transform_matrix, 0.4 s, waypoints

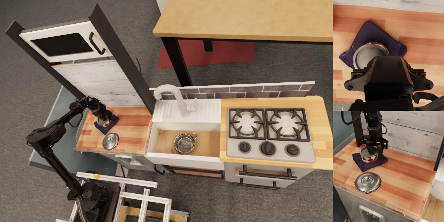R 346 100 150, 0 0 -100, 14 -99 0, 24. Camera 35 -498 875, 43 35 -84, 21 -94 -28
matrix: 0.990 0.140 0.001 0.346 0.140 -0.990 -0.003 0.100 0.000 0.003 -1.000 0.150; gripper: 0.024

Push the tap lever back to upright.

matrix: 0.990 0.138 -0.011 0.345 0.138 -0.990 -0.008 0.097 -0.012 0.006 -1.000 0.176; gripper: 0.027
